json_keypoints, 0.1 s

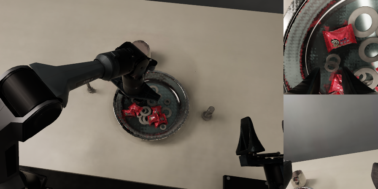R 180 -257 249, 98 20 4, 20 -93 -31, 100. L 301 47 28, -1 1 -100, -33 -94 -1, 27. Camera -13 -19 741, 42 6 -91, 13 -99 0
{"right": {"points": [62.9, -281.4, 243.6, 168.1, -201.5, 267.0, 192.6, -312.8, 230.2]}, "left": {"points": [302.6, 45.2, 147.9, 293.4, 24.6, 27.7, 309.0, 69.0, 28.1]}}

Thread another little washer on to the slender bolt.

{"right": {"points": [62.9, -281.3, 243.6, 168.1, -201.5, 267.0, 192.6, -312.9, 230.3]}, "left": {"points": [301.6, 46.1, 134.7, 293.4, 25.2, 14.6, 308.6, 68.7, 14.8]}}
